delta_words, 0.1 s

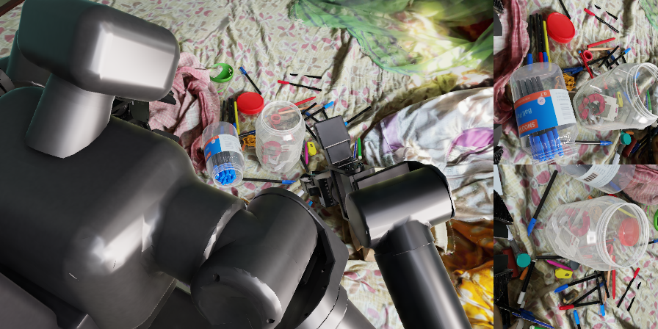R 153 696 483, -11 73 67, 94 -14 30, 17. L -159 685 631, 61 71 36, 12 36 -93, 82. Camera 860, 0 80 59, 100 0 0

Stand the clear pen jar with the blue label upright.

R left 4 down 2 away 2 tipnear 3 ccw 10 tipright 3 open 1 L right 18 down 1 near 15 tipaway 4 cw 14 tipleft 7
